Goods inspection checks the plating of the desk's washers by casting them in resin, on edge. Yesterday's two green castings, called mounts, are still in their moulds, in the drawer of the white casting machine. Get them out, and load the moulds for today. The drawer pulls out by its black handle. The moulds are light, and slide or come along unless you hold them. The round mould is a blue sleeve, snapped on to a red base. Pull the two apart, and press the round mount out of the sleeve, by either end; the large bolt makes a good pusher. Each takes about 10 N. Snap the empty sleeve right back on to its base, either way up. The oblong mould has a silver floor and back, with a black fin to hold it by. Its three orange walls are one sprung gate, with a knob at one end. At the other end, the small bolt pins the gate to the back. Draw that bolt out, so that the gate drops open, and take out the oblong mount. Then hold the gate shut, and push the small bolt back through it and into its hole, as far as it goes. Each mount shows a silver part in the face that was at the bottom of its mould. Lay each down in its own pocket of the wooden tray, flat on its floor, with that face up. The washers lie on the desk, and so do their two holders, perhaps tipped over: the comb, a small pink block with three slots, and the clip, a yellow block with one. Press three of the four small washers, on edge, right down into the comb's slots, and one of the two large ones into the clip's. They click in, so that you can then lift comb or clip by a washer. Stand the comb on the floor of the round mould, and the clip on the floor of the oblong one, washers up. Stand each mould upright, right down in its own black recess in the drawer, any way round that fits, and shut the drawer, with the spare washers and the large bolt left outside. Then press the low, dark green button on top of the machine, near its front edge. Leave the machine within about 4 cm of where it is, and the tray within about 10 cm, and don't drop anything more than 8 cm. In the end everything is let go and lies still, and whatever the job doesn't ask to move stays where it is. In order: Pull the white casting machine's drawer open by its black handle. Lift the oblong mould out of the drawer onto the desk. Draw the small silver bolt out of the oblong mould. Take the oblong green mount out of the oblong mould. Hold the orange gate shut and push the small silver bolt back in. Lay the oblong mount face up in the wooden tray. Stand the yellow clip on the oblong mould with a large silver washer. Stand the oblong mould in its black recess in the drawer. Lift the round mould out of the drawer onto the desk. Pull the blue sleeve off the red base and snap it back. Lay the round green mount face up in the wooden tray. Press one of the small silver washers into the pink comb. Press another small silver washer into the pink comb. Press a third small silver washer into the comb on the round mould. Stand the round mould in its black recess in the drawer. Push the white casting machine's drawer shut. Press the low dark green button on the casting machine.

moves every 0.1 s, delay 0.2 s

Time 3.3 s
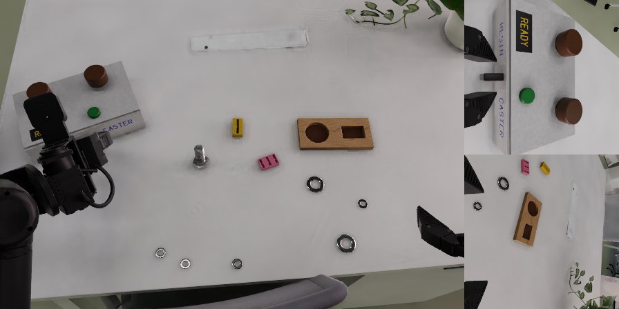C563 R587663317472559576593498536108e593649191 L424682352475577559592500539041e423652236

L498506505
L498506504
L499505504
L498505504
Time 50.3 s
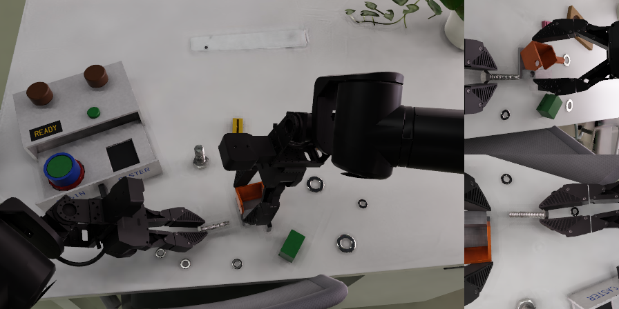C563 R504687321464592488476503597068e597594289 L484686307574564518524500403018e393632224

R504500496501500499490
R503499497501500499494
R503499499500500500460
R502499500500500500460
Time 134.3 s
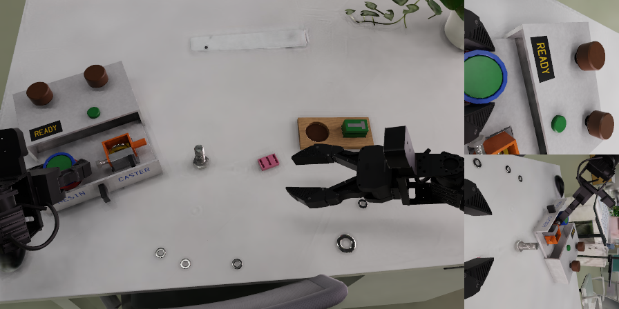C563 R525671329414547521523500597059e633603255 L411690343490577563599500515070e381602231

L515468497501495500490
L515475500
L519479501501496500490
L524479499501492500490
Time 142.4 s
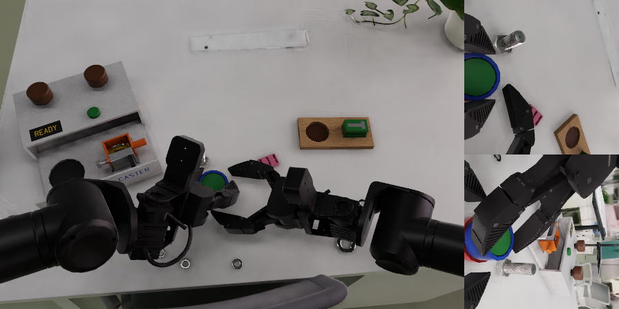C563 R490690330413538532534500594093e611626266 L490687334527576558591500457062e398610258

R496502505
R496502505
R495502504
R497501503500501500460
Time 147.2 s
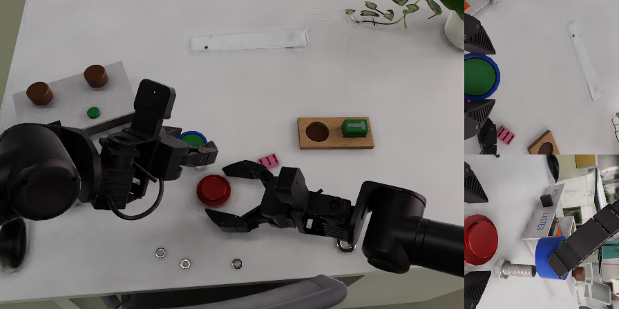C563 R489691330413538532535500594090e609627267 L481669346527576558591500457062e395599258

R507494497
R508494497
R509494498
R507495498
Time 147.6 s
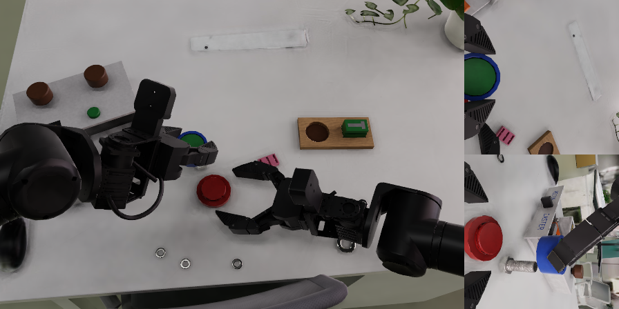C563 R493690329413538532535500594090e613625265 L481669346527577558590501457062e395599258

R506495498
R506495498
R506496498
R505496498
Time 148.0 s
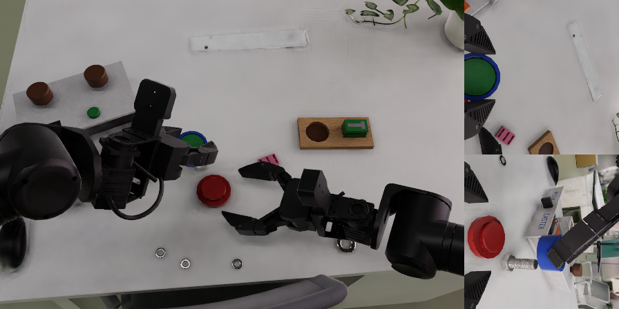C563 R496688328413538532535499594090e616623264 L481669346527577558590501457062e395599258

R503497499
R501497500
R500498500
R500498500
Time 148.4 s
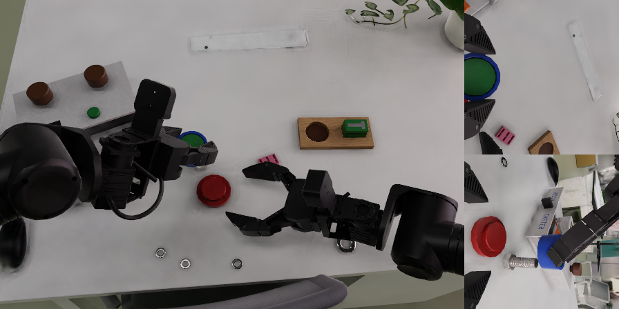C563 R498688327413538532535499594090e617622263 L481669346527577558590501457062e396599259

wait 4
L504506509
L508511516
L507510513
L502511506
L500513502
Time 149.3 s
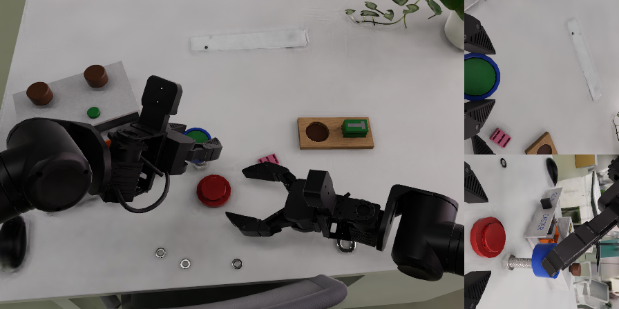C563 R498687327413538532535500594090e617622263 L483672350527577558590501457062e398600261

L500511499
L500508500
L500507501
L500510499
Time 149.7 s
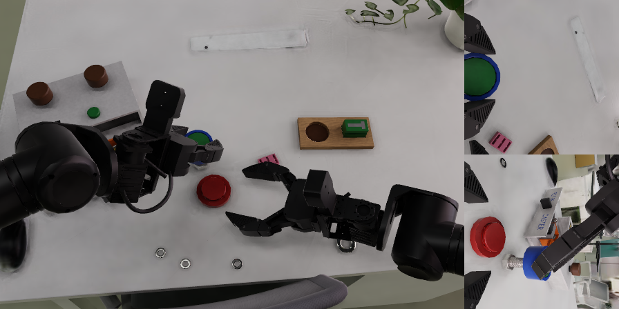C563 R498687327413538533535499594090e617622263 L483676351527577558590501457062e399602262

L500511497
L500508498
L500507499
L500508499
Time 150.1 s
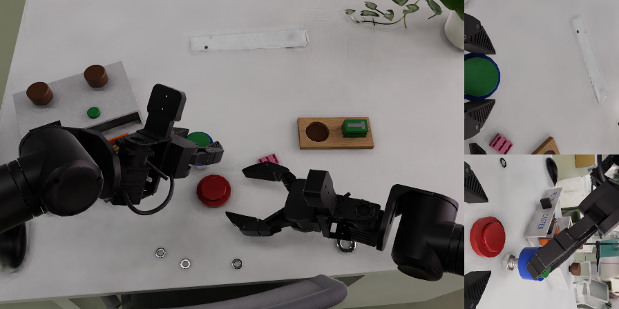C563 R498687327413538533535499594090e617622263 L483678351527576559590501457062e400603262

L500508499
L500505499
hold
hold
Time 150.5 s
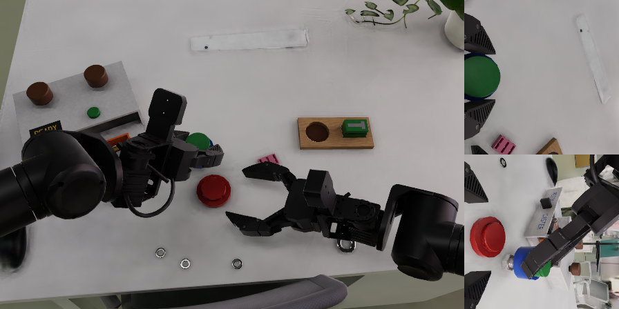C563 R498687327413538533535499594090e617622263 L483681351527577558590501457062e400604262

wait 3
R514492501 L500495500
R527485502 L500490500
R534482505 L499486500
R519487503 L499490501
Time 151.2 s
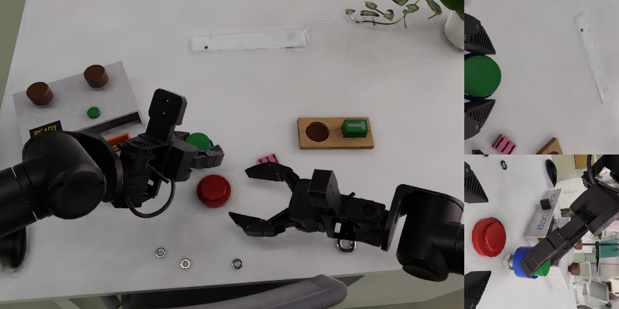C563 R501686327413538532535500594090e619621262 L483680351527577558590500457062e400604262

R519487502 L499490501
R525484501 L499488500
R534481505 L499485501
R520487503 L499490501
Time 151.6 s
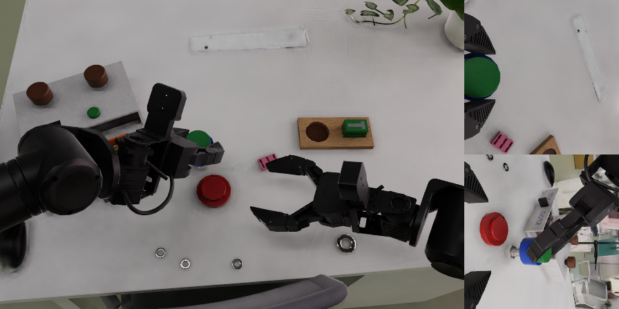C563 R511680328413538532535500594090e626615258 L483677351527577558590500457062e400602262

R507495502 L499487501
R499498500 L499483500
L504483488502500499490
L509489474503500498490
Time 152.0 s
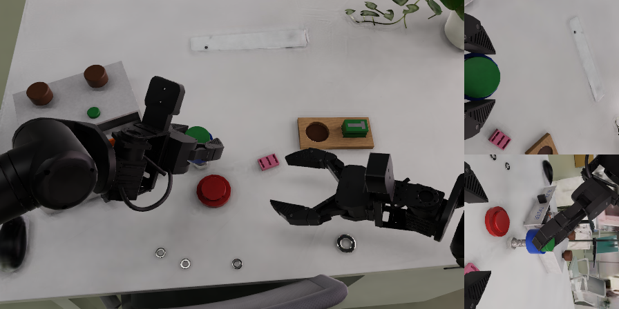C563 R518676329413538533535499594090e630610255 L483672351527577558590500457062e399601262

L513499464503501498490
L514505463503501498490
L509506474
L507517482501500499490
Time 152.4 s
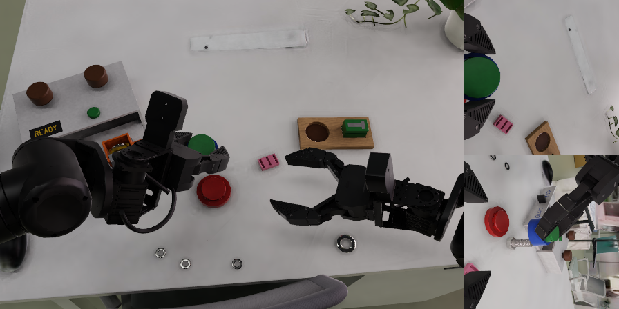C563 R518676329413538533535499594090e630610255 L486669341528573562591501458062e395602258

L505525487503499499490
L504524485
L501519491500500499490
L500516499503500499490
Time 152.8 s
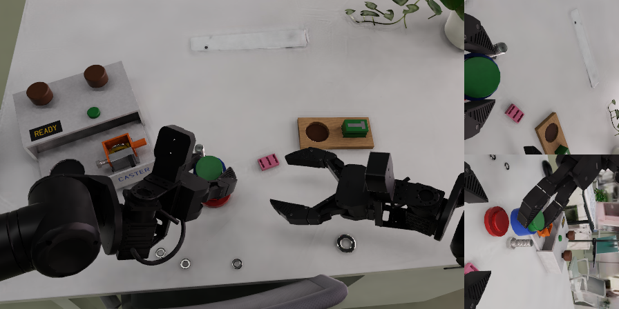C563 R518676329413538533535499594090e630610255 L489676334529571564591501458062e394606255

L499518496
L500512497
L501506500
L500507500
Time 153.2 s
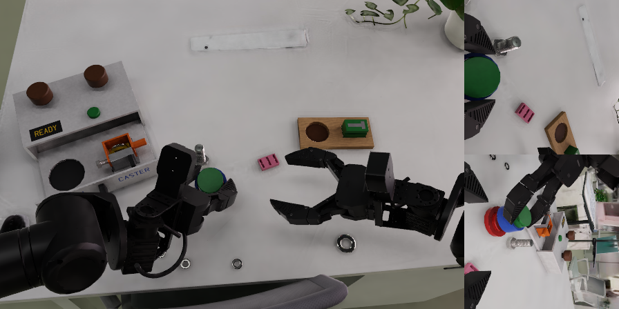C563 R518676329413538533535499594090e630610255 L490682333530570565591501457062e395610254

L500506500
L500505500
L501503501
L501502502499500500490
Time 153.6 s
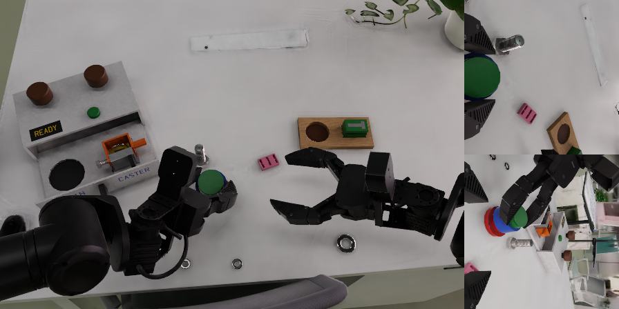C563 R518676329413538533535499594090e630610255 L490684333530570565591501457062e395611254

L501501503497500501490
L501501504495500502490
L501501504495500503490
L500501504494500504490
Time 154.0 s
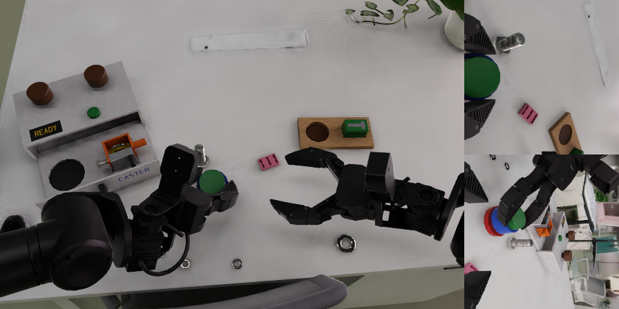C563 R518676329413538533535499594090e630610255 L490686334530572563591500457062e396611255

L499503502497500502490
L499502502
L498504498502500499490
L497505497505500498490
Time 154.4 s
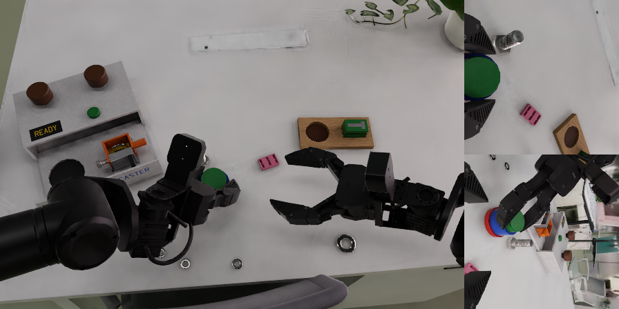C563 R518676329413538533535499594090e630610255 L491687334528576558590500457062e398609258

L498506496500500500490
L498508495494500503490
L498507497492500504490
L498506497492500504490
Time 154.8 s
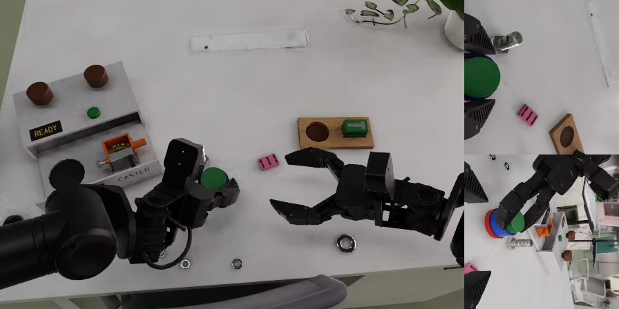C563 R518676329413538533535499594090e630610255 L491686335529574561590500457062e398610257

L498505497498500502490
L497504496503500499490
L497505495
L497505495
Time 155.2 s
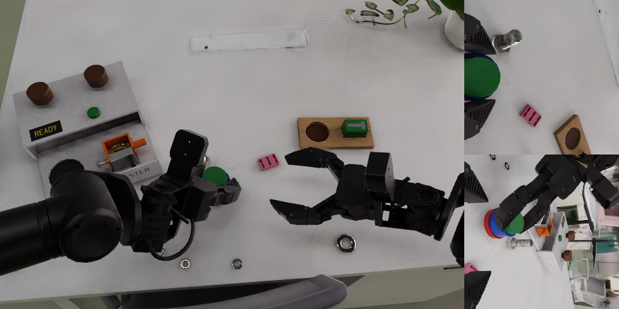C563 R518676329413538533535499594090e630610255 L491687335527577558590500457062e400609260

L498505496
L498505496
L498505496
L498505496
L498505496
L498505496
L498504496
L498504496
L498504496
L498504496
L498504496
L499504497
L499504497
L499504497
L499504497
L499504497
L499504497
L499504497
L499504497
L499502498
L500500499
L500500499500500501520
L500500500500500501520
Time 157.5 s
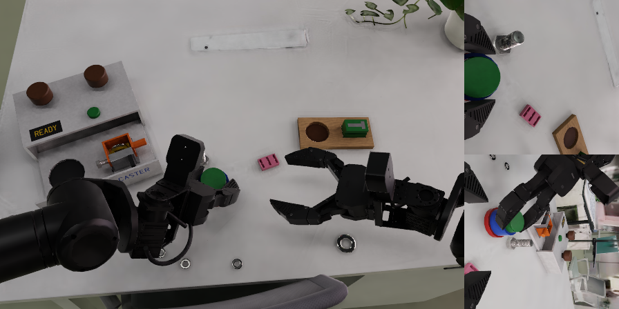C563 R518676329413538533535499594090e630610255 L490687335528576559591500458062e398610258

L500500500500501500517
L501496504501500499507
L500495505
L500495505
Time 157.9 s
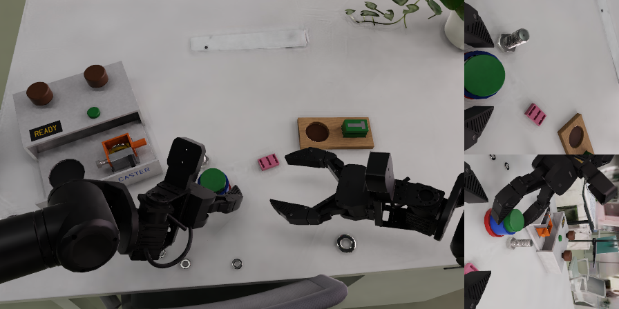C563 R518676329413538533535499594090e630610255 L490688333528577557590500457079e398610258

L501495504
L501495504
L501483504
L501472504
L500475505504500500490
L499486502506500500490
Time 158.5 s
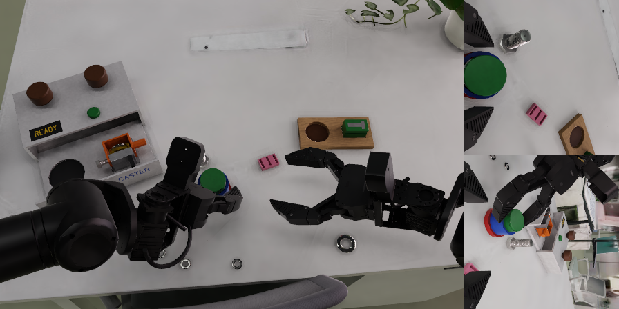C563 R518676329413538533535499594090e630610255 L490686333527578557590500457080e398609258

L500494499504500499492
L501496500
L501495503
L502494504502500499460
